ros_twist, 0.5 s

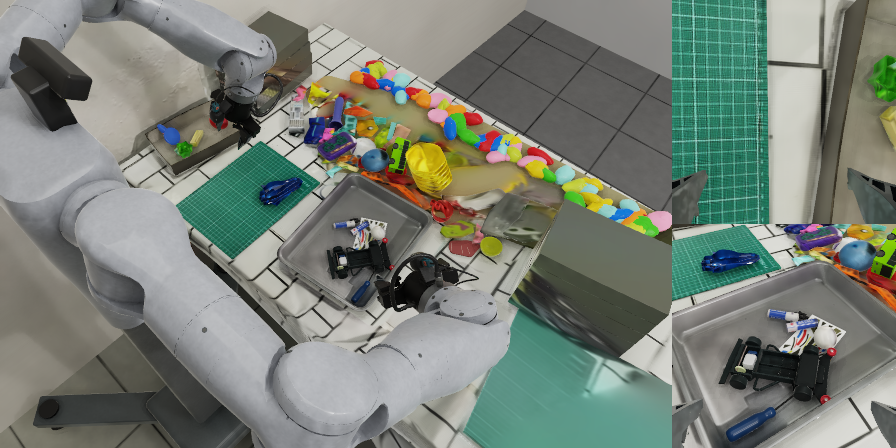R 357 -353 188, 34 72 -60, 91 -43 -1, 78. L 407 204 105, -20 23 -95, -3 97 24, 68. Camera -79 -604 1050, 41 39 -82, 69 -73 0

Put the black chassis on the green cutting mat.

right_twist: {linear: {x: 0.000, y: 0.000, z: 0.000}, angular: {x: 0.00, y: 0.00, z: 0.00}}
right_gripper: {position: 0.078}
left_twist: {linear: {x: -0.003, y: -0.265, z: 0.000}, angular: {x: -0.25, y: -0.22, z: -0.45}}
left_gripper: {position: 0.068}
